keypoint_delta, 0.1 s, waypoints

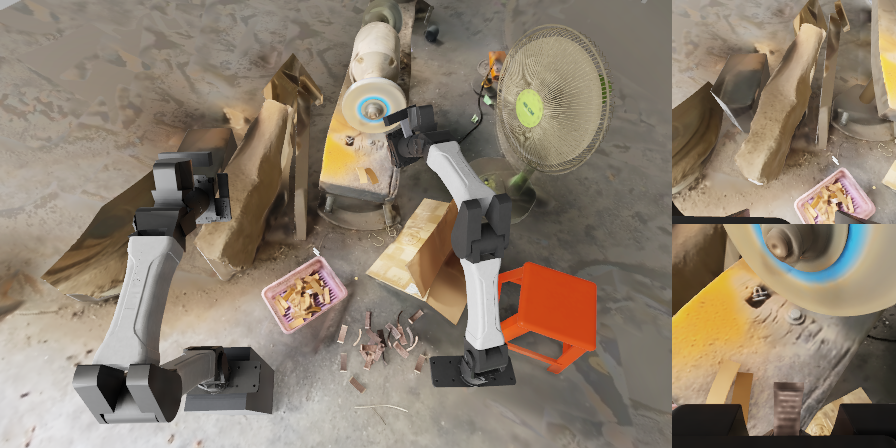R 201 843 687, -30 75 59, 87 -3 49, 19. L -270 702 427, -3 68 74, 100 0 4, 73. Camera 1402, 2 87 49, 100 -2 0

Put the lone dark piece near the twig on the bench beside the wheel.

R497551524510503500476505483 L500500500500501500500501500
